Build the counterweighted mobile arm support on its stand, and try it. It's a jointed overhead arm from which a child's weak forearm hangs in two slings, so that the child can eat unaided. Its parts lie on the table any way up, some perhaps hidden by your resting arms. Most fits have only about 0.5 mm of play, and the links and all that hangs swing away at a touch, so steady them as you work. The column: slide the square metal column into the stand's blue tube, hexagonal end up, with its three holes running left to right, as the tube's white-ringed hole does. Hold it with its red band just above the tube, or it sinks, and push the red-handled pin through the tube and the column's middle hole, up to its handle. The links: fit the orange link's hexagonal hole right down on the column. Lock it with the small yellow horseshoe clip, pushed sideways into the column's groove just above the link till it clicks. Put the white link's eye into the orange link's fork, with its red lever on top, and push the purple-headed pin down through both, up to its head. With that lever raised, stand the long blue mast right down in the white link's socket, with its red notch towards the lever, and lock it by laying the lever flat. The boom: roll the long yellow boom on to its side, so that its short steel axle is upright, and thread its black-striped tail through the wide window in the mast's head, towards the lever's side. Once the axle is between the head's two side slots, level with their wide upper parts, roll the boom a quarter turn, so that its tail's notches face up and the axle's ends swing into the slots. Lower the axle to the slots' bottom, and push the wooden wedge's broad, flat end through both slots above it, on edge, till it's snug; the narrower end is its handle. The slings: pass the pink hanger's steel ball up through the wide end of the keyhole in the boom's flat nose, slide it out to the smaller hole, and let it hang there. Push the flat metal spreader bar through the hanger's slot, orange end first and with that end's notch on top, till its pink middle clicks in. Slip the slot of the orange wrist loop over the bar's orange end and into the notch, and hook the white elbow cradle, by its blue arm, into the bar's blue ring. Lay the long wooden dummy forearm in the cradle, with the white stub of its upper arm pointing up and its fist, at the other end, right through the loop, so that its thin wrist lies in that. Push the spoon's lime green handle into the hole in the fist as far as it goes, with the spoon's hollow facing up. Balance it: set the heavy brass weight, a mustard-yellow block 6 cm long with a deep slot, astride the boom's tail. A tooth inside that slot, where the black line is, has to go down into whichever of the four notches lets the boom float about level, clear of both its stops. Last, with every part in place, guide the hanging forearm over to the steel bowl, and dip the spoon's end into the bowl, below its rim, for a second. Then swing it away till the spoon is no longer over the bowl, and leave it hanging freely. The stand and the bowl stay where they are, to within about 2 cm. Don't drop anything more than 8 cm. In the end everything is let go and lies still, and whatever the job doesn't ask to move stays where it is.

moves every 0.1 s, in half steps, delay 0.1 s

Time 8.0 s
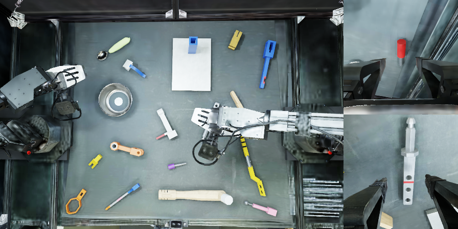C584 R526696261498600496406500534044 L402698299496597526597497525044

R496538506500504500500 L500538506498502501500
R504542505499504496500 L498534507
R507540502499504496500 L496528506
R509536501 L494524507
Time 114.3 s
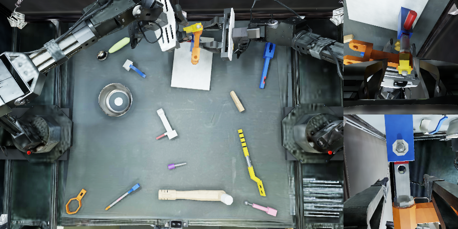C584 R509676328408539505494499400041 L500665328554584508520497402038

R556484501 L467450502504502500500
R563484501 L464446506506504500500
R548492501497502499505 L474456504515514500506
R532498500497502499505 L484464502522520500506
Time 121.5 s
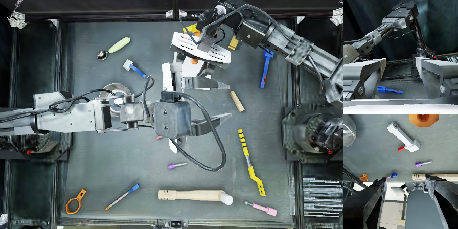C584 R499656288471586458595519474045 L519602264596522515491477597043

L501504508
L501504508
L501504508
L501504508
L501504508
L501504508
L501506508
R490504485509488496500 L500494494514504499500
R480508467519474493500 L499484481529510497500
R474510450524464490500 L496476469539514495500
R471512443525460488500 L495468459540516493500
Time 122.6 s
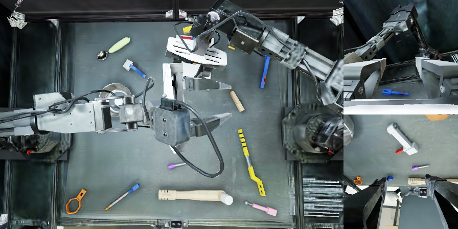C584 R497656285477589462597518484045 L519601263597519514493465594043

R472510446528462489500 L493464455542516492500
R474510450528464489500 L493468455542516492500
R474508450529464491500 L491468456542514492500
R474504450529466491500 L489468457541514490500
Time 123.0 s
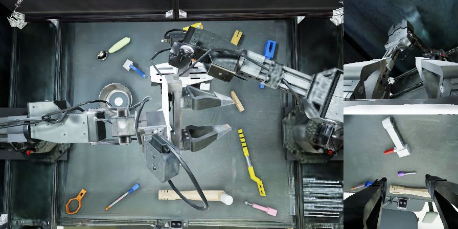C584 R492658274490596472599513510045 L518596256599512509499441581043

R473500448531466492500 L489470457541514490500
R474500446531466492500 L489468457541512488500
R475512448529470493500 L489468455539512489500
R475522452526472496500 L488470453541512490500
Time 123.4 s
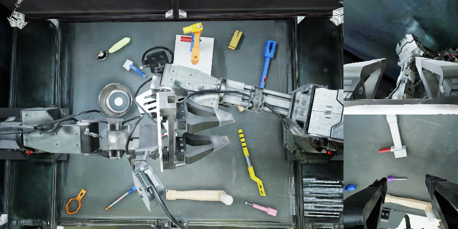C584 R488660263499599488595505532045 L517592249600503504500421562043

R479546469518482497500 L486472458537510490500
R481564486513490499500 L487476462530510490500
R488568498508496499500 L489480468525508492500
R497578503 L491486471523506493500
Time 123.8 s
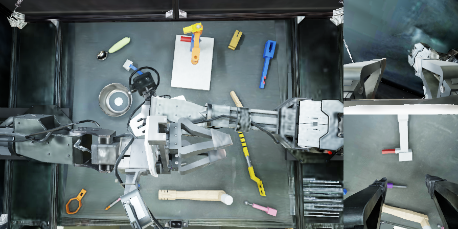C584 R484667256500600498590501543045 L514587243600497498498409541043

R503584501 L489484472523506493500
R504590499 L488484470523506493500
R504566500 L491490478515506494500
R509566501 L490484474520506492500
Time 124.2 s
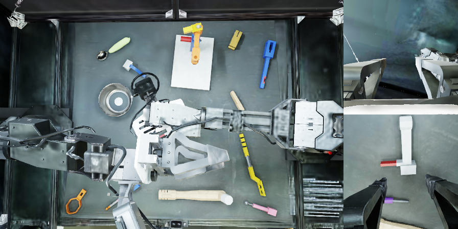C584 R483681256500600499590500544045 L513584239600493495494404526043

R513576499503498497500 L487480467528506489500
R512562502 L488484470522506491500
R512540502 L486482465524506490500
R512526502 L483480462532506489500
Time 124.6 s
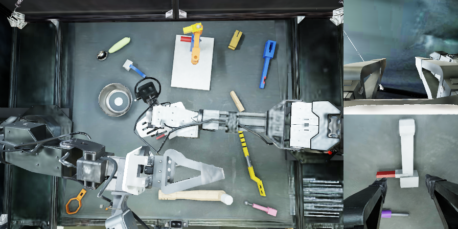C584 R484691256500600500590500544045 L511581235599487490489401511043

R510518503 L478476455537506485500
R510512503 L478476455539506485500
R510508503 L477476453538506483500
R510506503 L475476454540506482500
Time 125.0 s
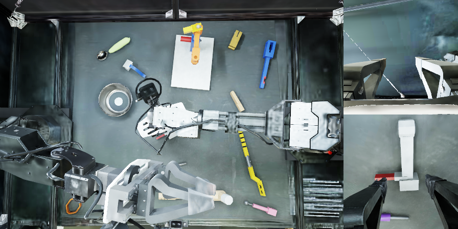C584 R484693256500600500590500544045 L507577229597481484479403487043

R507504502 L473476455539504480500
R507504502 L473478455538504481500
R507504502 L476484456536502483500
R507504502 L479486457533502485500
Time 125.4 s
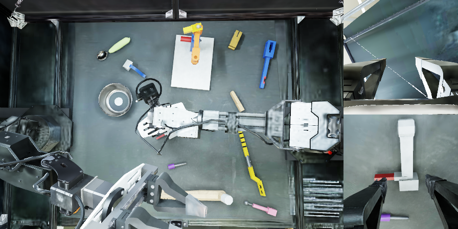C584 R484693256501600500590500544045 L503572222594474476467414462043

R507504502 L497520465529500497500
R508504503 L512548471524498508500
R508504503 L528572483518496519500
R507504502 L538588487514496525500
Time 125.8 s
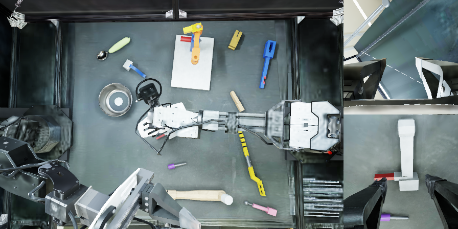C584 R484693256501600500590500544045 L501573218593476472464424446043

R507504502 L542598492511496528500
R507504502 L531574492508498520500
R507504502 L528576493508498520500
R507504502 L528586495510496524500
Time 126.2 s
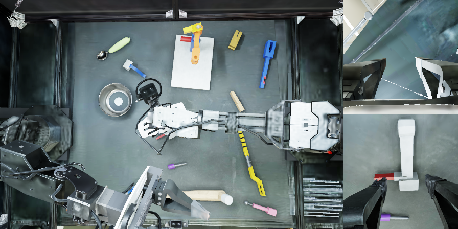C584 R484693256501600500590499544045 L506585217596489474475424440043

R506502504 L532600494512496530500
R503502503 L526576494509498522500
L521578494509498522500
L519588494508498525500
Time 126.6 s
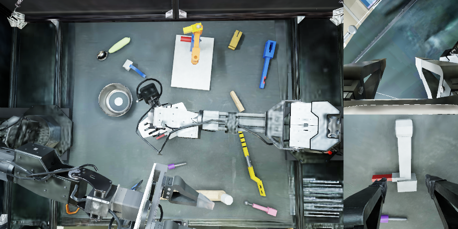C584 R485694256501600500590499545045 L510597217597502476485427434043

L521600494511498528500
L515580494509498522500
L511578496507498523500
L509586496510498524500
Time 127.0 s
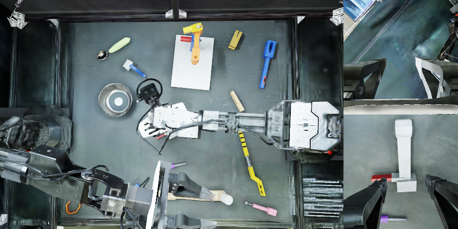C584 R485694256502600500590498545045 L512609217596515478495430429043

L511600496512498530500
L509578494509498522500
L504578494509500522500
L500586496512500525500
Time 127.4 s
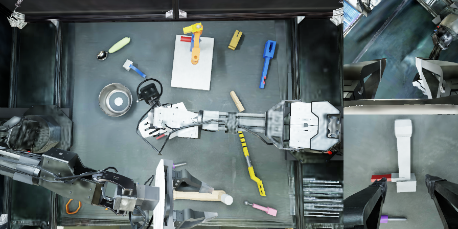C584 R485694256502600500590498545045 L513622218594529481504435424043

L499600498514500529500
L499576496509500522500
L495576498509500522500
L491584499510500526500
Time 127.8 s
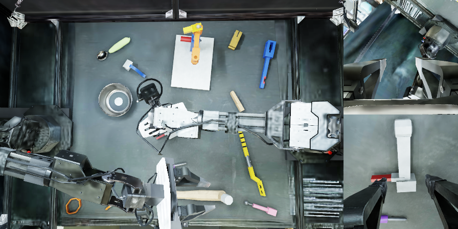C584 R485694256502600500590498545045 L513633218590541483512442420043

L488598498512500530500
L492574497509500522500
L488572496509502522500
L482580498512502525500
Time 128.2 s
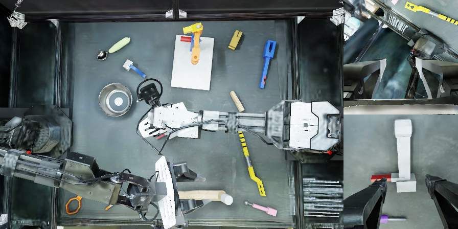C584 R485694256502600500590498545045 L511645219583553486519449416043

L478594500514502529500
L475596501514504531500
L470596501515504533500
L468592502513502533500
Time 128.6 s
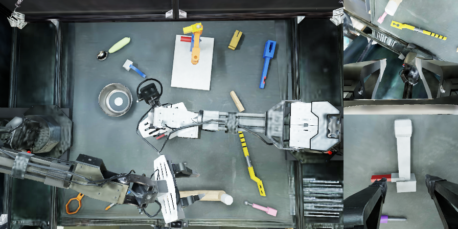C584 R485694256502600501589498545045 L508658219574566490524460412043

L465592503513504533500
L461592505513504533500
L461584505513504532500
L457584504513506532500
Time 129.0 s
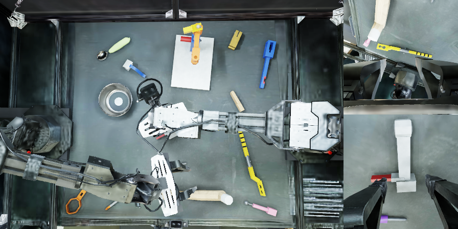C584 R485694256502600501589498545045 L503671221561579494528472408043

L452584504513506533500
L454578503513506532500
L452574504513506532500
L452566504511506528500
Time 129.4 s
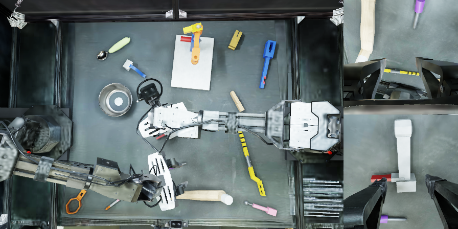C584 R485694256502600501589498545045 L496683222547588499528484405043

L455558505508504527500
L463550504507504523500
L473536502505502517500
L475530501505502513500
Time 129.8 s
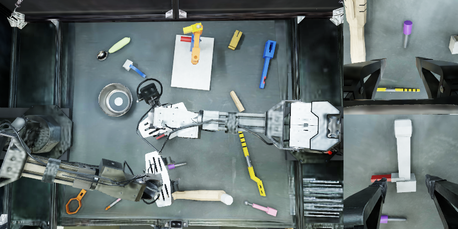C584 R485694256502600501589498545045 L491690223536593502527492404043

L475528501505502513500
L475528501505502513500
L475526501505504513500
L477524501503502514500
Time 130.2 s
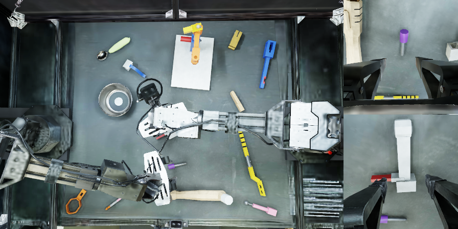C584 R485694256502600501589498545045 L488693223531595504526495404043

L477524503503502512500
L481522501504502509500
L484518502503502507500
L484518502504500509500
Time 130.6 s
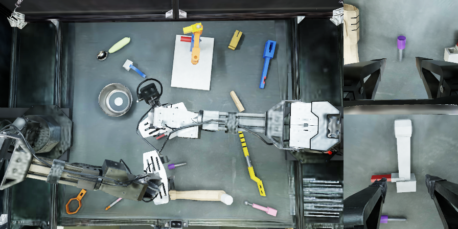C584 R485694256502600501589498545045 L487695224528596504525497403043

L486516501503500507500
L488512498502500506500
L490510497
L491508499
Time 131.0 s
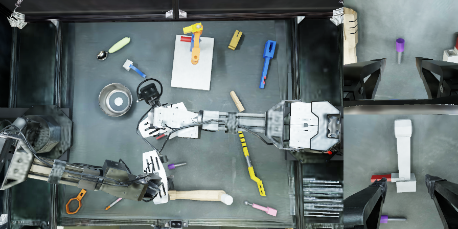C584 R485694256502600501589498545045 L486696224527596505525498403043

L491510499
L492510501
L492510501
L492510501
L492510501
L492508501
L492504501
L496502500
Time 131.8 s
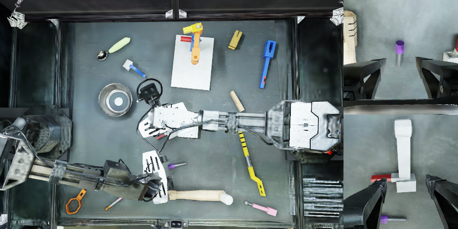C584 R485694256502600501589498545045 L485697224525597505525499403043

hold
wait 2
R499520498 L504518499
R499534496 L506536500500502500500
R499542498502500499500 L506538500
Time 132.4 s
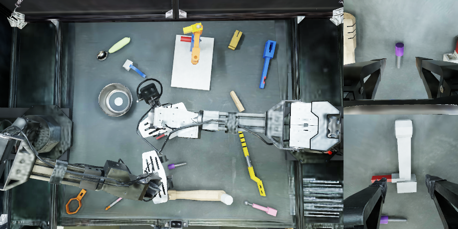C584 R485694256501600501590499545045 L485699224525597505525499403043

R503546497 L507534502
R506546498 L506528504
R505542496 L505524502
R505540496 L506522504
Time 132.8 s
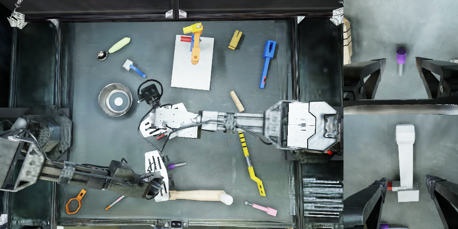C584 R484699257500600501590500544045 L486704223525597505524499403043

R504534494 L504516505
R506534493 L504514505
R504534494 L502516506
R504534494 L504516505
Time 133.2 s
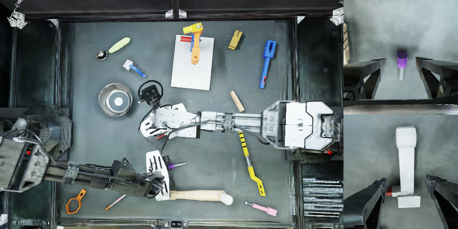C584 R484702257500600501590500544045 L486707223525597505523499403043

R504530494 L504512505
R506526493 L502506506
R506522493 L502504506
R507520495 L502502506
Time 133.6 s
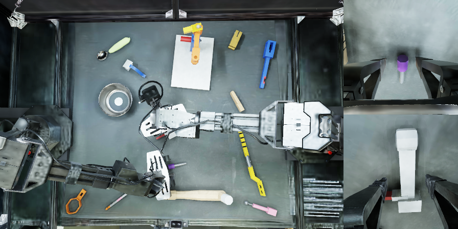C584 R484704257500600501590500544045 L486709223525597505523499403043

R506520493 L502500506
R506520493 L502500506
R504518494 L502500506
R504518494 L502500506
R506520493 L502500506
R506518493 L502500506
R504518494 L502500506
R504518494 L502500506
R504518494 L501500504
R504518494
R504518494
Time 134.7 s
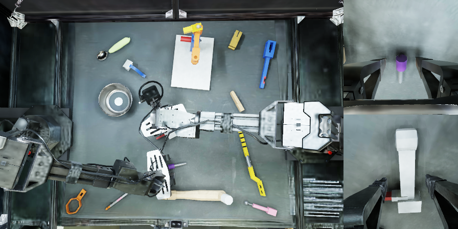C584 R484704257500600501590499544045 L487709224525597505524499403043

R504512494
R503506497
R502504499
R502504499
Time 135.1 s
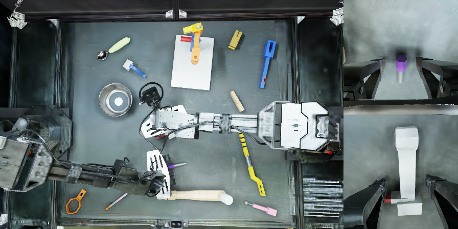C584 R485706256501600501589498545045 L487709224525597505524499403043

R502504499
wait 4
R502502499500500500460 L500498500500502500460
R502502499500500500460 L500498500500502500460
R500500500500500500469 L500500500500500500470
R499500498500500500483 L501500502500500500485
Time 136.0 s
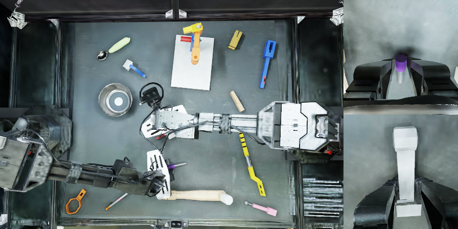C584 R485706256502600501589498545018 L487709224525597505524499403015

R499500498500500500483 L500500500500500500485
R499500498500500500483 L501498502500500500485
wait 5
R500482500 L502482499
R500464500 L502464499
R496448500 L502450499
R489436500501502508490 L507438497
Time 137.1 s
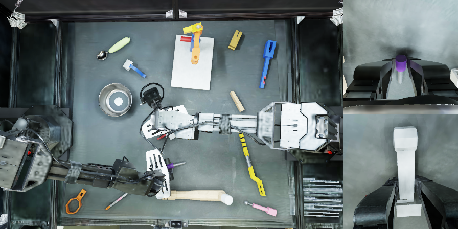C584 R486705256505600501589495545018 L486708224523597506524501403015

R476434499500504522490 L509446496
R470438499500504532490 L509456496
R466448496497506542490 L509470496
R467458494497510546490 L509476496
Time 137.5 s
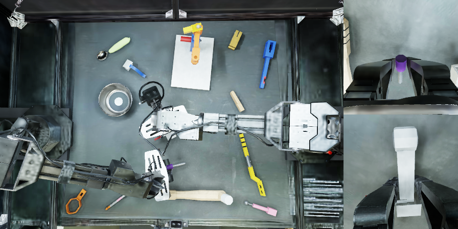C584 R484699255495600501590504543018 L485702224522597506524501403015

R468456495496512549490 L511480496498502494490
R471452497496512551490 L509482496
R474448500496512551490 L509482496
R477444503496512551490 L509482496
